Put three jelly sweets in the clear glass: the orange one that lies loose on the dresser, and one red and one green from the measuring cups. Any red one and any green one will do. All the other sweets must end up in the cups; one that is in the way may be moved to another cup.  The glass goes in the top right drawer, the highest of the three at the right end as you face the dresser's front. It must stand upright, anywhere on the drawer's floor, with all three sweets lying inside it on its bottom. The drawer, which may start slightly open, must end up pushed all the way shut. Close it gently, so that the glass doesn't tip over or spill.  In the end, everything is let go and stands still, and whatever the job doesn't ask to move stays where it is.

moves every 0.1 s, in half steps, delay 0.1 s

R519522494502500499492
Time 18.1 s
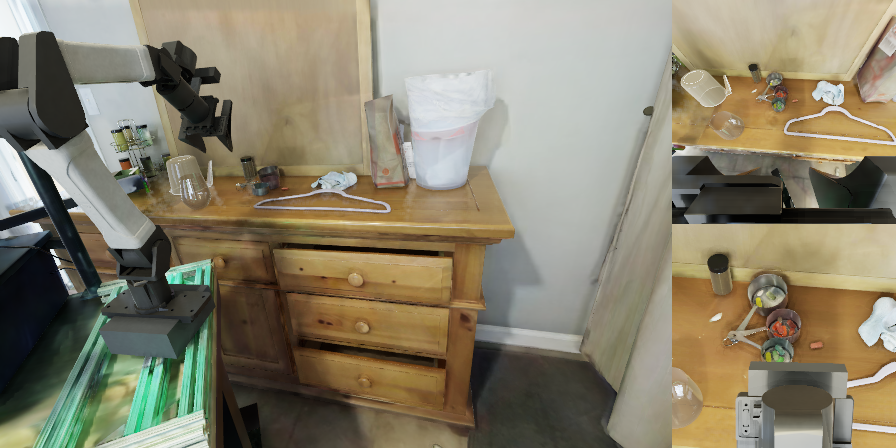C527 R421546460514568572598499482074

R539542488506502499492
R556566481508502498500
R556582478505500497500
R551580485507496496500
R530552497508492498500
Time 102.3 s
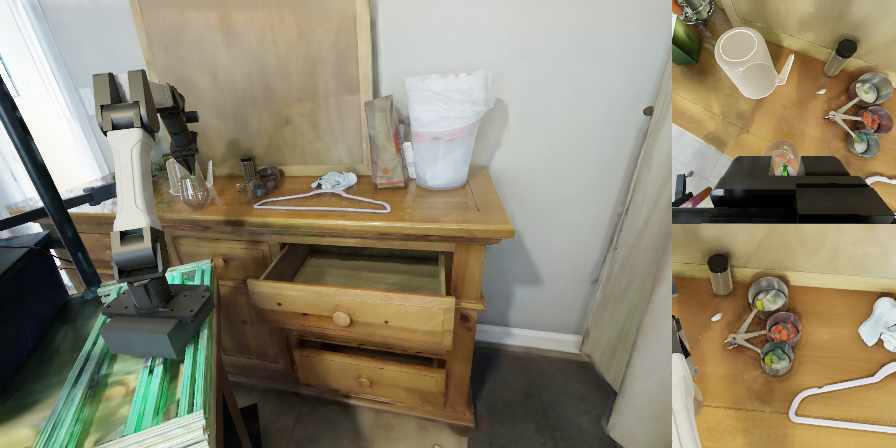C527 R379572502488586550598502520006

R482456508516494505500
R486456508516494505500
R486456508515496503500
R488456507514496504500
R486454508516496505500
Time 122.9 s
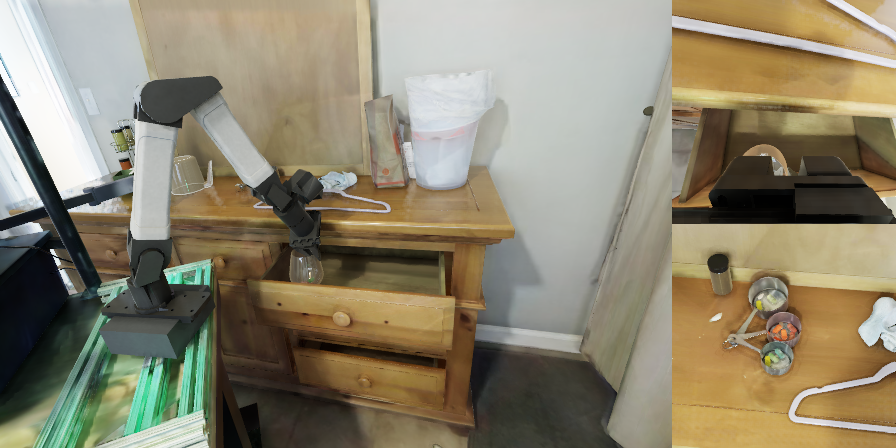C527 R480621435528582550595481477007

R526530527517500486494
R527532528517500486494
R528524530517500486494
R526522527516500487493
R527510528517500486494
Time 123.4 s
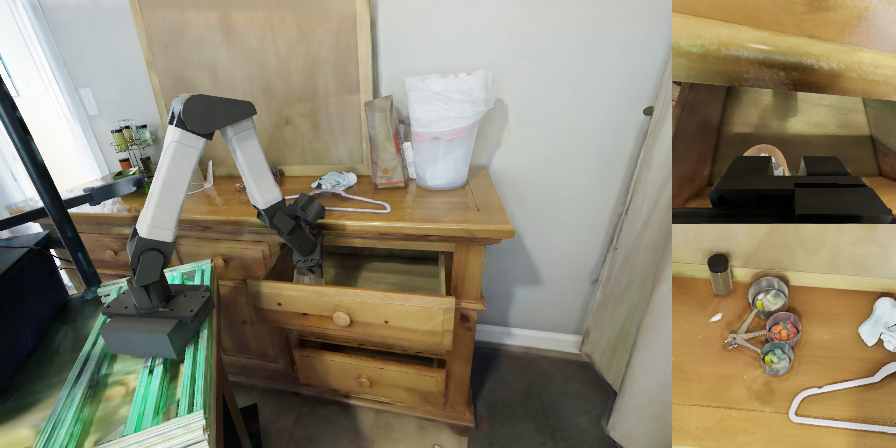C527 R479634434528582550596482477007

R531498531517500486494
R527494528516500487494
R528490530516500487493
R528490530516500487493
R527490528514500488494
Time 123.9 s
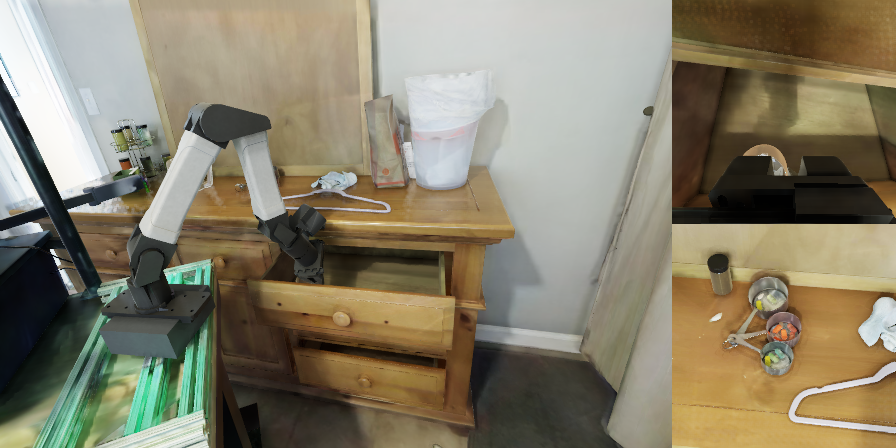C527 R480640434529581551595481476006

R527486528515500490494
R523492524513500490494
R519498522510500492494
R517504518509500495494
R513504516507500496494
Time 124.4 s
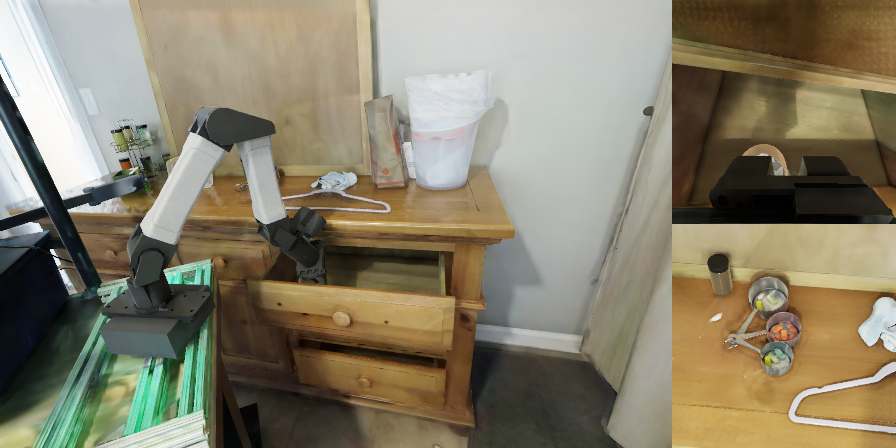C527 R482640436532578554594478476007

R510504513505500497493
R505504509
R503504505
R503504505
R503506505
R503504505
R503504505
R501500502503500501529
R502494499503500501529
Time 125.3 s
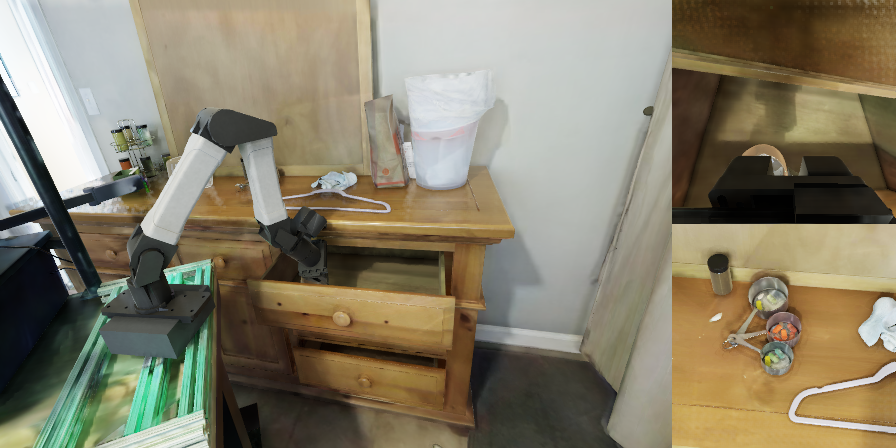C527 R483640437533577555594477476010

R502494499503500501526
R503488501
R500470504
R497454506
R494436506
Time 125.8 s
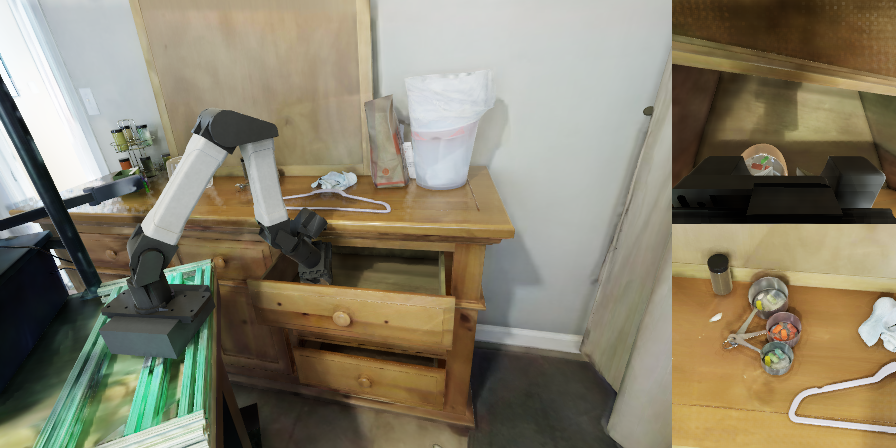C527 R483641436533577554594477476036

R495420507
R498412505
R498412501
R500410475
R502410451505500504500
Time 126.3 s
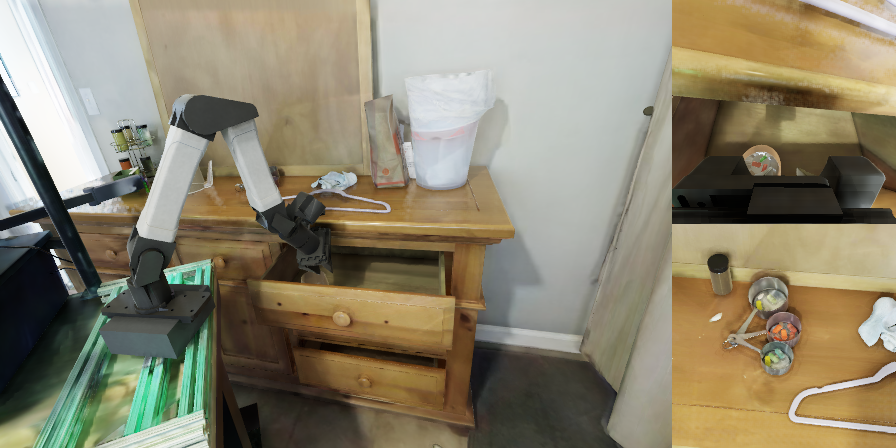C527 R484627437534576555594475476036

R502430426510500510500
R496452415514498513500
R486474416519494517500
R477482421521490518500
R481478428524486514500
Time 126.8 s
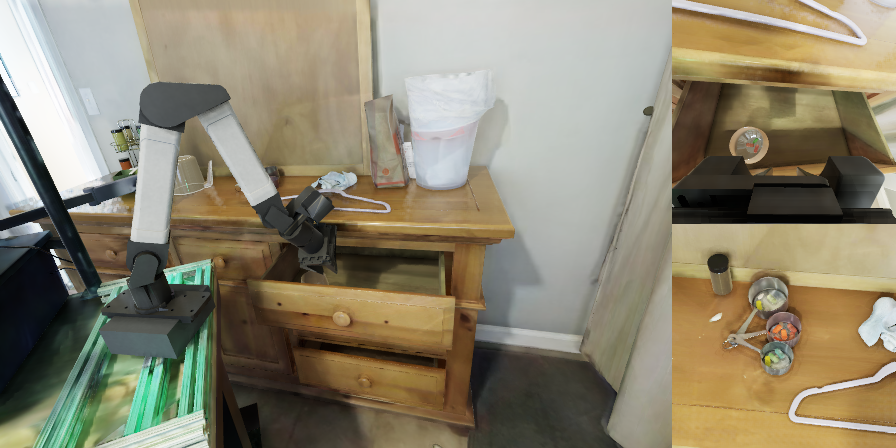C527 R487621418532575559594484470036

R485472433526486511500
R490482437530486509483
R495492441533486507483
R499500453532486505494
R502526471532486500508
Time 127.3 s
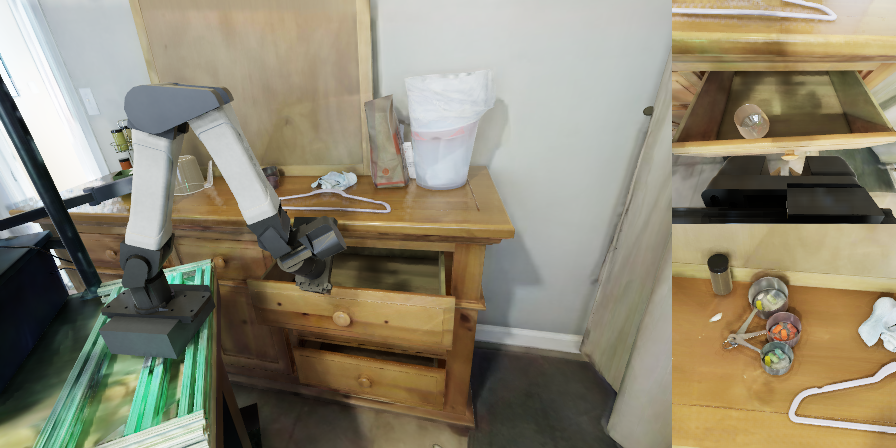C527 R487623400526567570595496469021

R504542486534486495500
R506540499530488492500
R519542501529492486500
R539536504527494478500
R549534502525496475500
